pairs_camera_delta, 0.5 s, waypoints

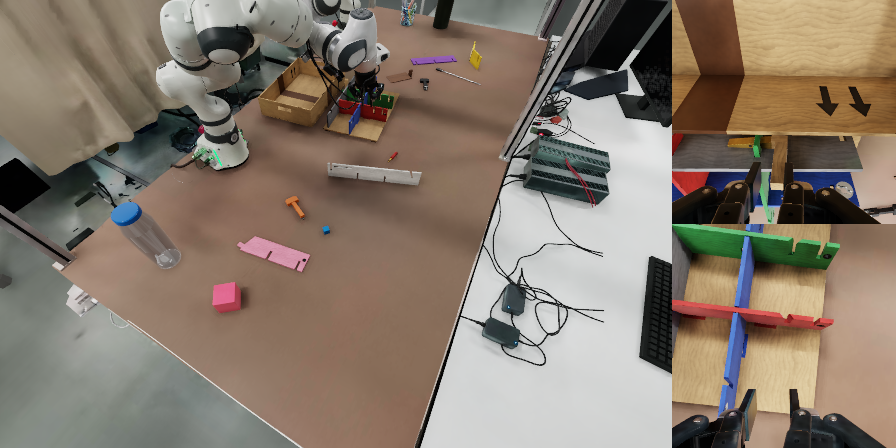R 125 -487 1218, 14 39 91, 97 14 -21, 32. L 20 -686 1417, 54 64 55, 37 -76 53, 24. Camera 858, -2 -59 -81

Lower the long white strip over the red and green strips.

R: position x=+44 y=+93 z=-85 rotation rx=-1.3 ry=+10.9 rz=+28.4 grip=-1 | L: position x=+4 y=-6 z=-1 rotation rx=-0.2 ry=+0.2 rz=-0.2 grip=+1
